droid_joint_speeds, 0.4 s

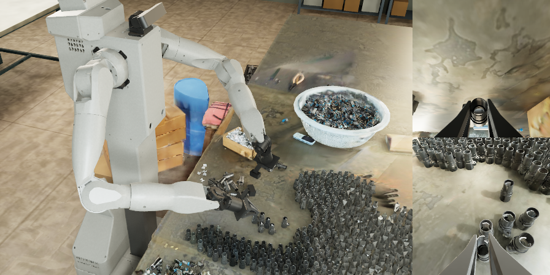R joints -17 -43 42 92 -45 -21 1, 636 -157 58, 71 47 -53, 53 -85 -5, 14. L joints 62 30 -91 -78 -40 36 84, 621 149 45, 14 40 -91, -94 35 1, 19. Camera 899 -1446 1310, -29 77 -56, 94 35 0

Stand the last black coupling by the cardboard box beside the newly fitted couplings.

[0.02, -0.01, 0.00, -0.02, 0.03, 0.12, 0.04, 0.89, 0.00, 0.00, 0.00, 0.00, 0.00, 0.00, 0.00, 0.82]
